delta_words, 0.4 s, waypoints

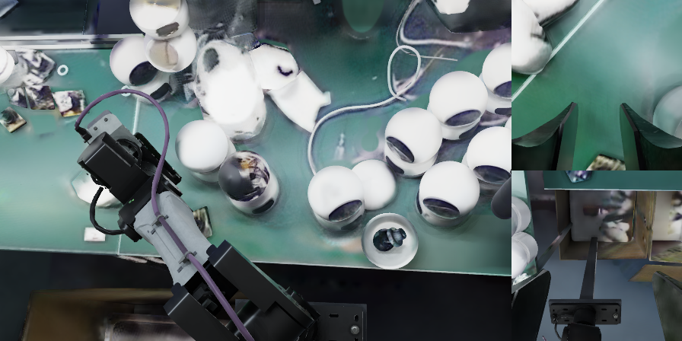R 617 749 254, 3 87 48, 100 0 -6, 87. L -366 1003 247, -39 79 48, 77 0 63, 36. Camera 1060, -18 95 24, 98 18 0

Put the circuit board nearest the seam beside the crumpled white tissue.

R right 0 L left 125 up 12 away 121 tipnear 2 cw 13 tipleft 1 open 1
